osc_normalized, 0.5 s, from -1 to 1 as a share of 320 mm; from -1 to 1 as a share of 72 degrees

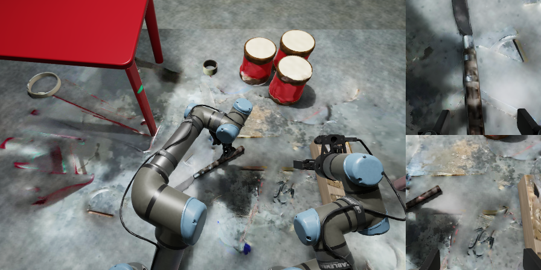R 375 -357 415, 46 2 -89, 2 -100 -1, 88. L 556 -49 140, -16 30 -94, 87 49 1, 75. Camera -4 -2 1260, 50 2 -87, 2 -100 -1

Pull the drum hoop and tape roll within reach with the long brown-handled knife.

[0.000, 0.000, 0.000, 0.000, 0.000, 0.000, -1.00, 0.012, -0.031, -0.022, 0.000, 0.000, 0.037, -0.60]
